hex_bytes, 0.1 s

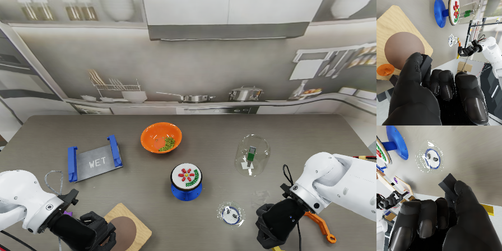R 215 621 200, -3 100 8, 89 -1 46, 14, tips -15 -136 174, -17 -167 172, -13 -137 112, 1 -131 102, 13 -132 90. L -219 589 188, 30 87 38, 78 1 -63, 18, tips 4 135 182, 1 169 179, 2 139 117, 13 138 106, 27 128 86. Camera 696, 0 70 71, 100 1 0

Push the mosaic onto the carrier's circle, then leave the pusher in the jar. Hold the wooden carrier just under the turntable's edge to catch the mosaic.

8407FE7B4802810826F2880080080080080080080080080080080080080080080083C82C80C7FE80C7FBE82800800800800800800800800800800800800800800800
